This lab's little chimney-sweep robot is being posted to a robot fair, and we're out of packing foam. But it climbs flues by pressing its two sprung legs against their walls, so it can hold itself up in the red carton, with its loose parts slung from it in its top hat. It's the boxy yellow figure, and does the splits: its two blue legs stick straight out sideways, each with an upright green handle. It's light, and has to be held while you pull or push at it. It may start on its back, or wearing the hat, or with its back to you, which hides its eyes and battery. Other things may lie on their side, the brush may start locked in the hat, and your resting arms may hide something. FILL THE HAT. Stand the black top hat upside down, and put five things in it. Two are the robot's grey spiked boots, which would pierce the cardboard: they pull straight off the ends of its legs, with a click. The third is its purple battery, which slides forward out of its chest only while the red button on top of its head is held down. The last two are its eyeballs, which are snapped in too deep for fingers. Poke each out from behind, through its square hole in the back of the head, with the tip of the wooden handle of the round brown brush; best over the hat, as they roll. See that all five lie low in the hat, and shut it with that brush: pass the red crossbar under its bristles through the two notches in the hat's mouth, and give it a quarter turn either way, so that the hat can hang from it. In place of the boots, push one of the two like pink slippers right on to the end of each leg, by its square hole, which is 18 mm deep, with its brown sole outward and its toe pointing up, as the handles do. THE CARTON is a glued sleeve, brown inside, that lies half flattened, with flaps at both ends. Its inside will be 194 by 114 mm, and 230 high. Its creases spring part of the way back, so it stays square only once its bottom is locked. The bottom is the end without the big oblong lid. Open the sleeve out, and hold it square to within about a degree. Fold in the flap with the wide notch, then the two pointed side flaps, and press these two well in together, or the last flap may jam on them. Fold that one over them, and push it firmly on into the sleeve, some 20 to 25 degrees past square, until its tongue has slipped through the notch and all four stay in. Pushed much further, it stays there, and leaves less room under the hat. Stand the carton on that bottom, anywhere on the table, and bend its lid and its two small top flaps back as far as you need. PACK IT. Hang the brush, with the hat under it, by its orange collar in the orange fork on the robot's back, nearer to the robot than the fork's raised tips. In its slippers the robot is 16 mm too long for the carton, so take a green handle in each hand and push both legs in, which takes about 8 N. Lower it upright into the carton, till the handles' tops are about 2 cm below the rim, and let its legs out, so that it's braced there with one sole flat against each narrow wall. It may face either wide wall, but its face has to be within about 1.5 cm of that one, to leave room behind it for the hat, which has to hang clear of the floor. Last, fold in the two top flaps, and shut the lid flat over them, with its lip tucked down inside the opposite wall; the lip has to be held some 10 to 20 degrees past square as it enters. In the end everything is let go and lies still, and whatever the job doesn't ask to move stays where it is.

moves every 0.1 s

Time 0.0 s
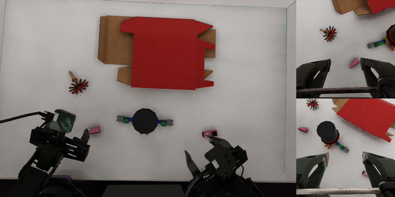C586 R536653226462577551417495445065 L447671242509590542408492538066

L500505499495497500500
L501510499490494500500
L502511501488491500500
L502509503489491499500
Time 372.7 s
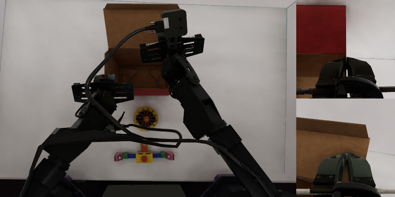C586 R512641306488557581401501484000 L474661278499584554600501501003

R502494500
R502494500
R502494500
R502495500
R502494500
R503495500
R502494500
R502495499
R503495500
R502494500
R502495500
R502495499
R502495500
R502495500
R502495500
R502494500
R502495500
R502494500
R502496499
R502495500
R502495500
R506487488
R510478476
R510480475
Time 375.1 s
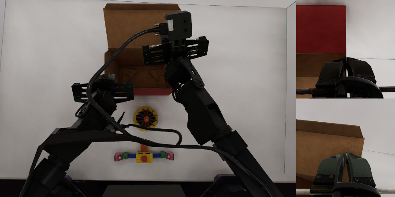C586 R514638304488556582401501485000 L474661278499584554600501501003

R508483475498500500514
R506489474495500499506
R506492471490501499506
R505494470486503500500
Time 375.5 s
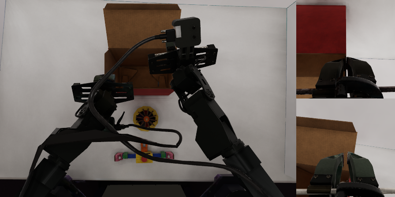C586 R517635296491563577401502487006 L474661278499584554600501501003

R506498471481504500508
R504496473480505500506
R503496475480505500509 L500500500501500500526
R504497477481505500506 L500500500501500500526
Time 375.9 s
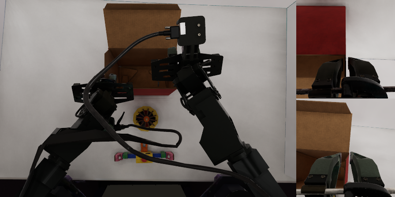C586 R520634288496580560400500493016 L474662278498585553600501501017

R503502478480504499509 L500499500501500500520
R504504479479504498507 L501497502501500499505
R505508482481504498508 L501497501
R505511485484504499505 L501496502
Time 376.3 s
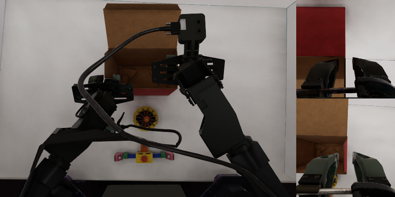C586 R521636281500592540400501498027 L474662277498585553600501501029

R504518491490502500500 L501488503
R502519495495501500500 L500482505
R501520497 L502477506
R501519497 L501476507503500499500
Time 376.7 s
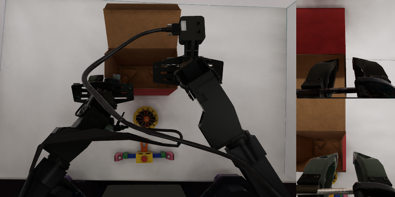C586 R522640280501594535400501499028 L474660277498586551600502501029

R500518496 L501475508503500498500
R501516497 L501476508503500498500
R502514496 L501477507504499498500
R502512497 L500477507504499497500
